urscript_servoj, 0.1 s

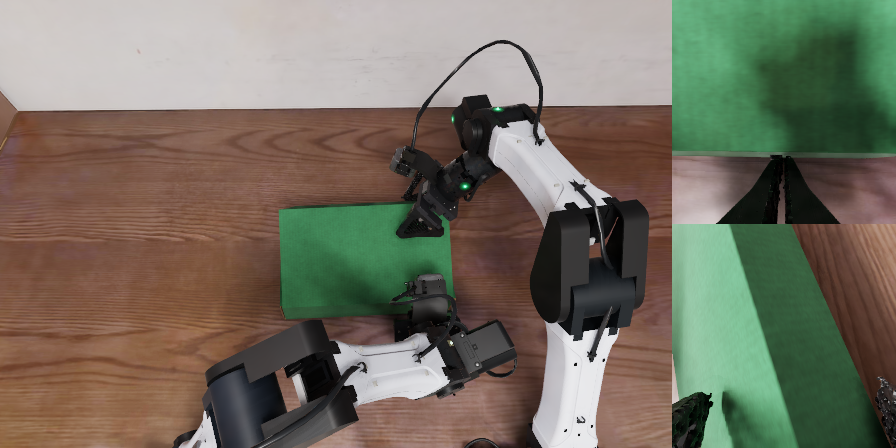R joints 9 126 107 -71 -40 -60, 405 -78 119, -10 63 -77, 91 -25 -33, 93. L joints -71 116 70 -28 -40 -67, 248 -92 42, 69 3 -72, 5 -100 1, 0. Camera -13 41 818, 50 1 -87, 0 -100 -1
servoj([0.1622, 2.1971, 1.8650, -1.2349, -0.7049, -1.0482]) # right
rq_move(0) # right
servoj([-1.2398, 2.0241, 1.2232, -0.4913, -0.6995, -1.1689]) # left
rq_move(255) # left

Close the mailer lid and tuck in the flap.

servoj([0.1525, 2.2107, 1.8422, -1.2559, -0.7277, -1.0621]) # right
servoj([-1.2334, 2.0209, 1.2183, -0.4818, -0.6992, -1.1598]) # left
